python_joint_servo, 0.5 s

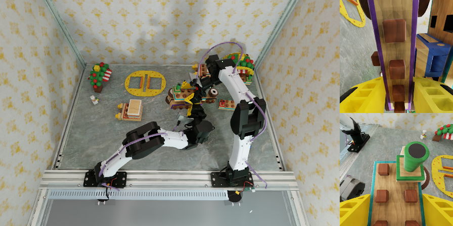R joints 13 115 108 -80 -59 -86, 349 -77 230, -17 84 -51, 98 19 -1, 63. L joints -66 134 84 45 -80 -80, 328 -118 154, 98 17 -1, 5 -25 97, 31. Camera -165 3 954, 49 -1 -87, 0 -100 1
right.servo_j([0.219, 2.006, 1.892, -1.397, -1.036, -1.500])
right.gripper.move(0.063)
left.servo_j([-1.160, 2.331, 1.465, 0.785, -1.393, -1.400])
left.gripper.move(0.031)

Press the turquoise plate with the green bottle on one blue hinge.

right.servo_j([0.226, 2.030, 1.864, -1.395, -0.984, -1.498])
right.gripper.move(0.022)
left.servo_j([-1.161, 2.297, 1.467, 0.830, -1.369, -1.396])
left.gripper.move(0.000)
